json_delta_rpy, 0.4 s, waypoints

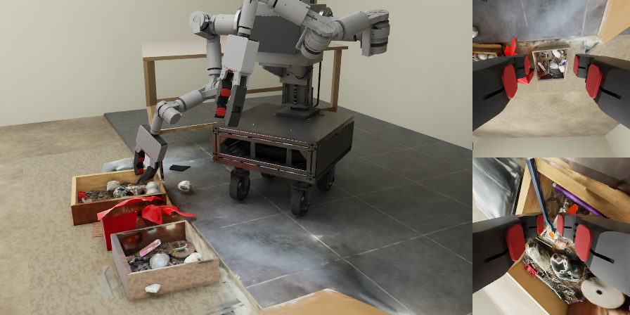R 308 -674 70, -8 -43 -90, 16 88 -44, 39. L 596 30 545, 20 -14 -97, 63 78 2, 106. Base. Camera 1878 842 949, -81 -48 -34, -51 86 0

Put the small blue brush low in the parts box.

{"right": {"position": {"x": 7.6, "y": -6.1, "z": -13.3}, "rotation": {"roll": -0.3, "pitch": -0.3, "yaw": 0.9}, "grip": 0.41}, "left": {"position": {"x": 0.0, "y": 0.3, "z": 0.0}}}
